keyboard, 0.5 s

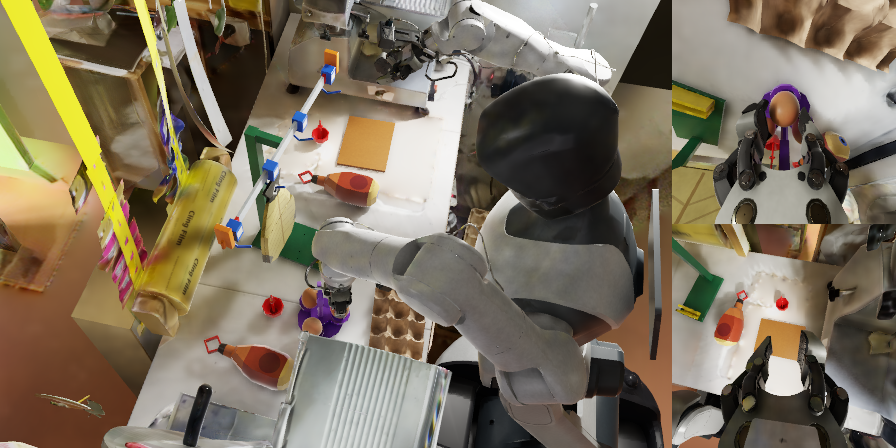R 115 1103 1167, -76 65 1, 1 0 100, 37. L 13 1271 621, 1 100 1, 13 1 -99, 39. Camera 1335, 0 84 55, 100 -1 0

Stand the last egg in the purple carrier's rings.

L> f6 w2 z12
